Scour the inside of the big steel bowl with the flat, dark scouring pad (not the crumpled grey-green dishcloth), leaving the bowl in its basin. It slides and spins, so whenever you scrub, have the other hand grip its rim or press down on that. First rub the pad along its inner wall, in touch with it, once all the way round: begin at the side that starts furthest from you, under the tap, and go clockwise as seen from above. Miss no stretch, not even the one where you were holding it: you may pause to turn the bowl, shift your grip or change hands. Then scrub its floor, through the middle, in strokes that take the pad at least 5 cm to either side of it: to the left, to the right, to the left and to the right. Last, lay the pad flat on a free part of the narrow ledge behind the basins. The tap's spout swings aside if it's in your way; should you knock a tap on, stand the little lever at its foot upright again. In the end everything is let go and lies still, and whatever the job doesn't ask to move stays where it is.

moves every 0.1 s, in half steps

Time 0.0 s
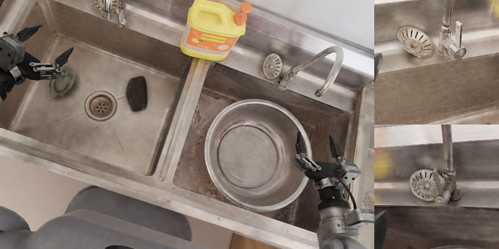C574 R610670285505530595600503494088e571676135 L454669338554530579583498444088e394676195

R506494506
R511488509503500500500
R529468524509500497500e549482502
R543456536513500496500e569476508
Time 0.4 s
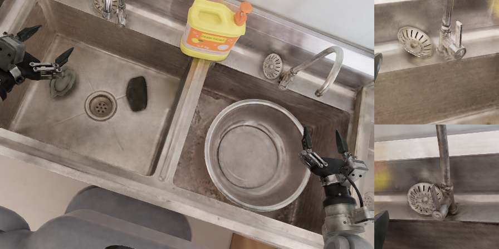C574 R614665288505526596600503494088e576676137 L454669338554530579583498444088e394676195

R546456544513498493500
R545454552516498496500
R534452564516498496500e572494542
R526454570516498496500e576486543
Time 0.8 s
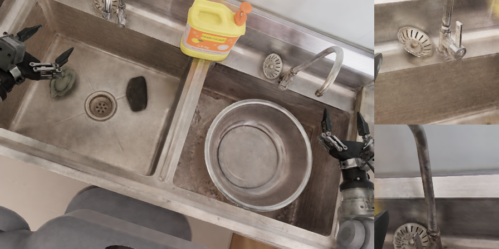C574 R622656299505515599600500495088e588675144 L454669338554530579583498444088e394676195

R495470572510498496500
R474482573507500499500
R438490560503504500500
R422496543500512500500e511512528
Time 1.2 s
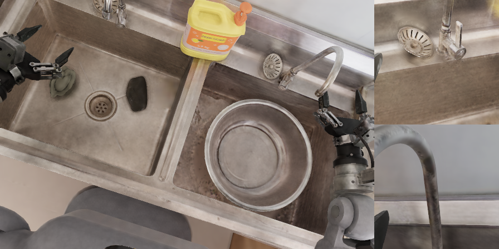C574 R618653311511512599599499489088e596677153 L454669338554530579583498444088e394676195

R409494541503512500500e512514536
R405498548501510501500
R421498551501510501500
R433494554501508501500e516524579
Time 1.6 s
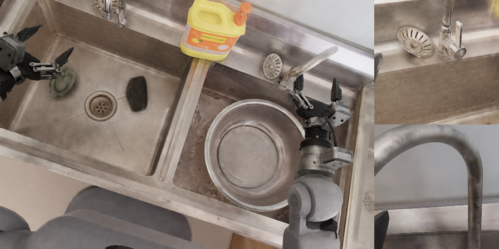C574 R605653320521511597598500478088e597682163 L454669338554530579583498444088e394676195

R457494539e529502556
R470496524500500500500
R490500510
R493502504e511492503
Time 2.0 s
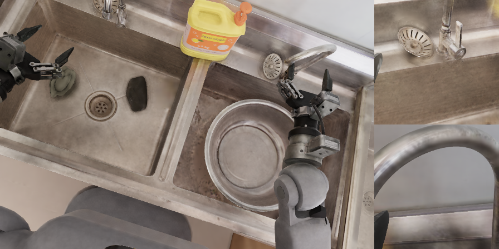C574 R600652324523511597597500477088e599682170 L454669338554530579583498444088e394676195

Re513490499
hold
hold
hold
R496502484500498503500
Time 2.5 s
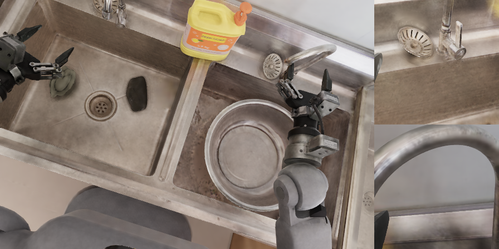C574 R599652324522511597597500477088e601680168 L454669338554530579583498444088e394676195

R492504469499496504500
R474520433491488514500e512448415
R457536405483482522500e509424383
R436562437470484515500
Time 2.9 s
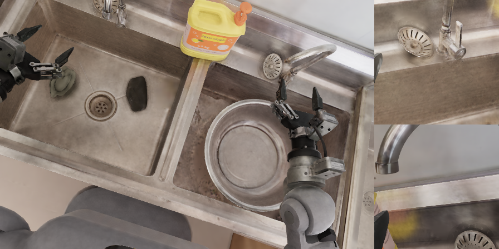C574 R592658312512522597598510486088e603673157 L454669338554530579583498444088e394676195

R420582480465486509500
R403576527466486502500e557502598
R402570551466488497500e560512648
R399564565468488487500
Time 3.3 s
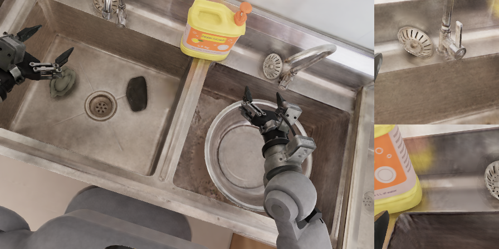C574 R576675315505547588599508490088e610673174 L454669338554530579583498444088e394676195

R393560571469488485500
R390560568469486483500e541462708
R394560566471486481500
R393562562472486480500
